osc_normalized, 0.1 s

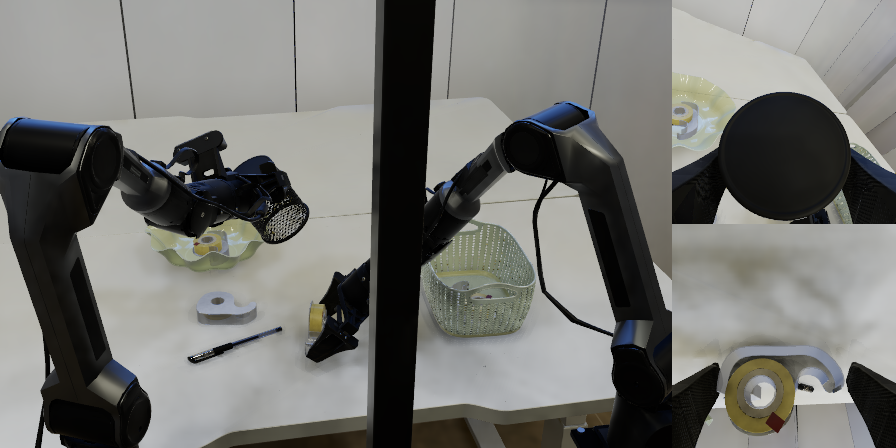R 293 39 30, 13 63 -77, -98 22 2, 99. L 381 122 222, 84 -46 -31, -29 -84 45, 79. Camera -709 145 737, 88 -11 -47, -12 -99 0

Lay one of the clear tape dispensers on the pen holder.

[0.001, 0.001, -0.004, 0.000, 0.003, -0.007, -0.67, 0.000, 0.000, 0.000, 0.000, 0.000, 0.000, -0.45]
